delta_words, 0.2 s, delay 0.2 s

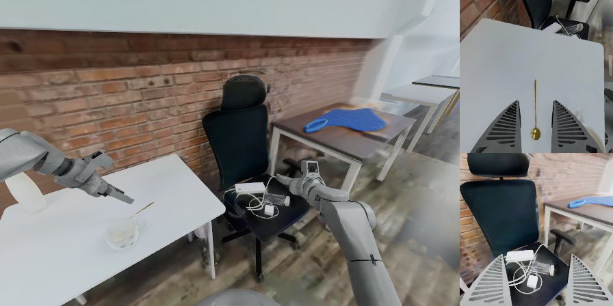R 274 507 650, 2 42 91, 100 0 -2, 119. L -416 520 542, 30 87 40, 81 0 -59, 65. Base. Camera 637, 0 51 86, 100 0 0

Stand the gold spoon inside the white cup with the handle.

R right 0 close 1 L right 9 down 13 away 14 tipaway 0 close 29
